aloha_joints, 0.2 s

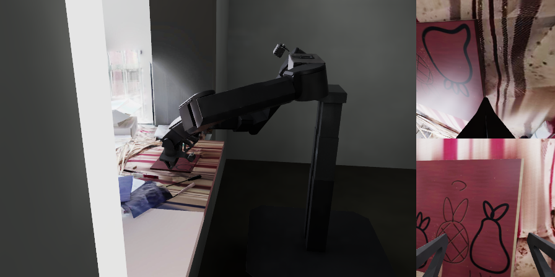R joints -32 15 44 -87 -38 -42 69, 506 -85 32, 43 19 -88, 3 -98 -20, 99. L joints 77 -22 -113 70 -51 -23 33, 530 86 25, 14 -34 -93, 13 94 -32, 0. Camera 158 1499 686, 14 -93 -34, -99 -15 0
[1.352, -0.383, -1.975, 1.224, -0.895, -0.407, 0.575, 0.00, -0.560, 0.260, 0.766, -1.525, -0.659, -0.726, 1.209, 0.99]

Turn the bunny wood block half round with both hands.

[1.352, -0.384, -1.973, 1.224, -0.894, -0.416, 0.573, 0.00, -0.562, 0.259, 0.766, -1.524, -0.659, -0.726, 1.209, 1.00]
